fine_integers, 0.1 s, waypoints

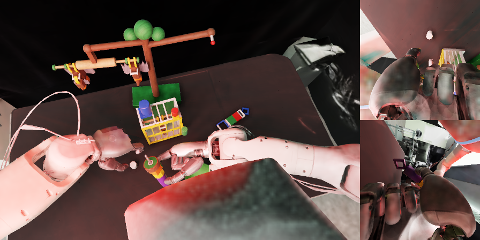R 276 60 149, -57 80 -17, -74 -42 52, 22, tips -42 -82 196, -40 -112 197, -23 -78 100, -3 -80 92, 15 -86 82. L 369 147 113, -11 -5 -99, 62 -79 -3, 41, tips -46 77 196, -45 127 198, -19 78 98, 0 79 93, 19 85 82. Camera 190 34 806, 35 -10 -93, -27 -96 0
27566,5973,14865,-16214,15236,18419,2223,-4237,-8196,19576,-3968,-11188,19670,-2280,-7816,10016,-284,-8003,9220,1510,-8609,8158,36858,14658,11267,29552,10230,-1942,4106,-4632,7680,19602,-4520,12750,19760,-1900,7829,9833,49,7931,9251,1901,8534,8166

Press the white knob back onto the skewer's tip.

27606,5986,14876,-16298,15051,18505,0,-4274,-8123,19614,-3951,-11141,19652,-2279,-7814,10018,-284,-8003,9219,1510,-8609,8158,36853,15843,5908,30304,8178,-252,4118,-4632,7680,19603,-4521,12750,19761,-1899,7829,9834,49,7931,9252,1900,8534,8166
